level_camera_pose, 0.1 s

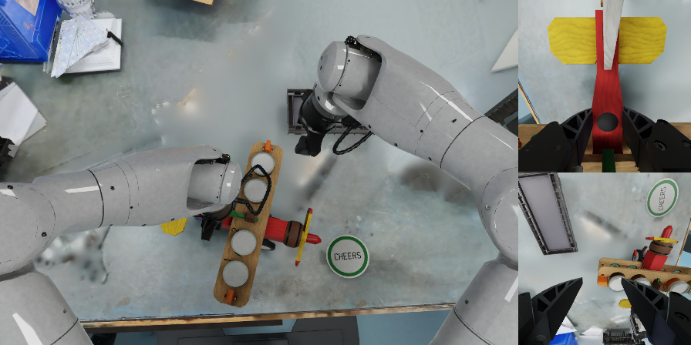R 80 789 374, -24 97 4, -13 1 -99, 63. L -89 927 236, -1 100 1, 23 0 97, 40. Camera 1026, 0 94 34, 100 0 0
R520697343476597504487501401063 L478732309499600501523500597040

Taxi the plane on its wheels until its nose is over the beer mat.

R520697343476597504487501401064 L481732308500600500524500597000
